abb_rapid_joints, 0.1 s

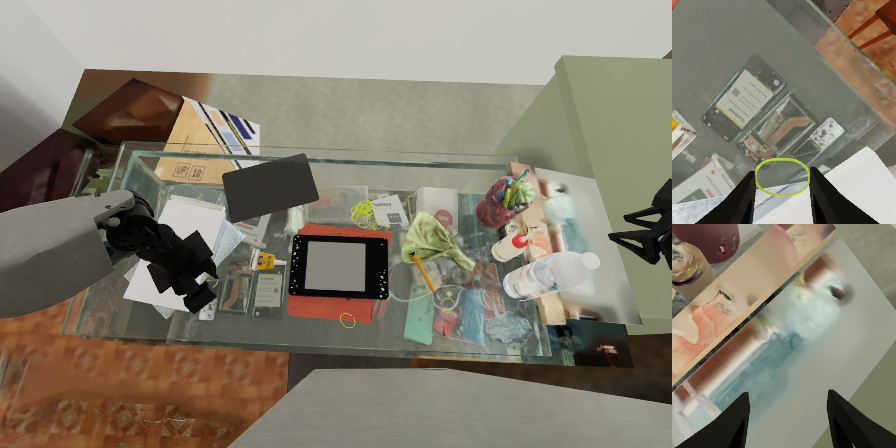R joints 43 -49 -32 114 -11 -32 53, 374 -488 113, 45 33 -83, 68 -73 7, 48. L joints 41 83 -79 -124 -15 -10 63, 286 305 68, -21 -20 -96, -64 77 -2, 33. Torso joints -52. Base. Head 0 69. Camera 161 59 701, 36 0 -93, -1 -100 0
T_ROB_R: MoveAbsJ [43.3,-49.0,-32.2,114.1,-10.5,-32.5,53.5], vmax, fine, tool0;
T_ROB_R: g_MoveTo 47.8;
T_ROB_L: MoveAbsJ [41.1,83.0,-79.0,-124.1,-14.6,-10.2,63.3], vmax, fine, tool0;
T_ROB_L: g_MoveTo 32.9;
Set_torso [-51.9];
Set_base [0.0,0.0,0.0];
Set_head [0.0,69.3];

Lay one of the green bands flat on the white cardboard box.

T_ROB_R: g_MoveTo 49.1;
T_ROB_L: MoveAbsJ [41.1,85.1,-78.8,-122.7,-14.4,-12.1,62.9], vmax, fine, tool0;
T_ROB_L: g_MoveTo 30.4;
